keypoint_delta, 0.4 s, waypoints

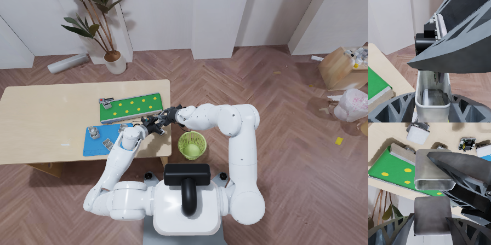R -130 1007 574, -64 62 44, -58 -2 -81, 37. L -144 1076 567, 53 50 69, 79 0 -61, 30. Camera 1227, -1 89 46, 100 1 0

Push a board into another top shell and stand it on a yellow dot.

R497502502496500494504500505 L500500500495500504505499497
